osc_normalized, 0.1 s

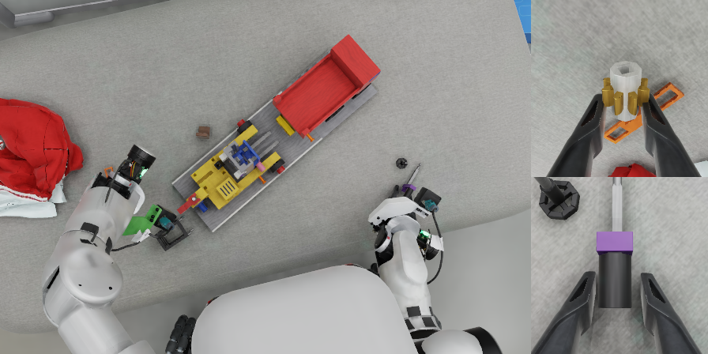R 207 -262 -13, 60 -42 -68, -68 -71 -16, 25. L 311 213 36, 7 0 -100, -72 69 -5, 21. Camera 204 9 1023, 9 -3 -100, -22 -97 1

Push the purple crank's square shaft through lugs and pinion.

[0.000, 0.000, 0.000, -0.002, 0.000, -0.008, 1.00, 0.000, 0.000, 0.000, 0.000, 0.000, 0.000, 1.00]
